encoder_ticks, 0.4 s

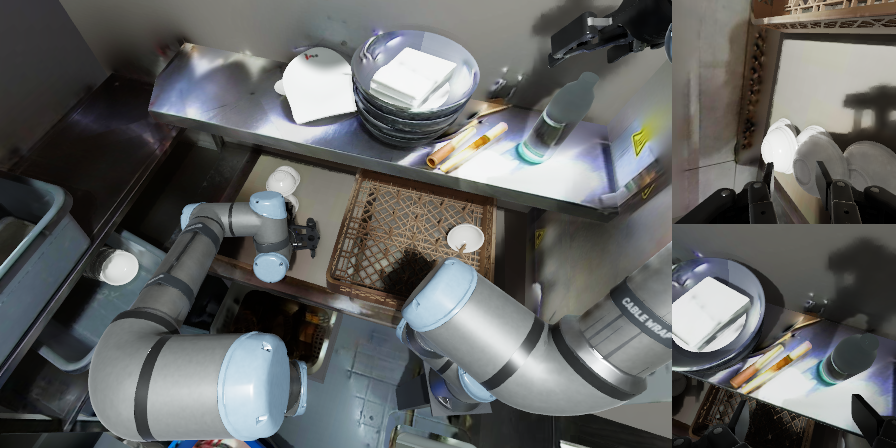R joints 44 -102 42 -53 -69 -43, 373 -356 746, 51 -1 -86, 2 -100 3, 87. L joints -92 -86 -122 -187 -88 -91, 473 146 187, 82 -6 -57, -57 0 -82, 40. Camera -86 38 1063, 51 -3 -86, -5 -100 0
2550,888,2527,1445,1264,1557,87,1002,1074,657,-80,1046,1009,40

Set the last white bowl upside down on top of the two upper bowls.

2550,888,2527,1445,1264,1557,88,863,946,775,-56,1054,750,40
